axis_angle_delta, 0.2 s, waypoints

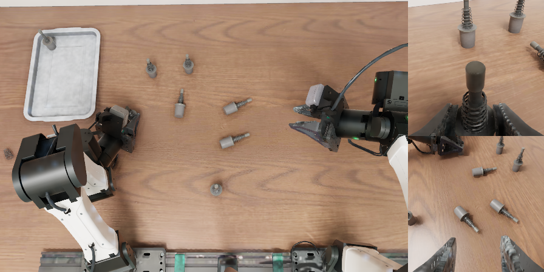R 296 -145 210, 31 79 -53, 93 -36 2, 36. L 377 258 32, 87 -38 -31, -40 -92 -1, 26. Camera 28 39 888, 32 2 -95, 0 -100 -2

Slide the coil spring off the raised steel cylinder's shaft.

right position: 1.7 6.9 -1.7; rotation: -0.39 0.29 0.87 10.4; gripper: 3.6
left position: -0.6 -0.6 1.1; rotation: -0.40 -0.14 -0.90 2.1; gripper: 0.0
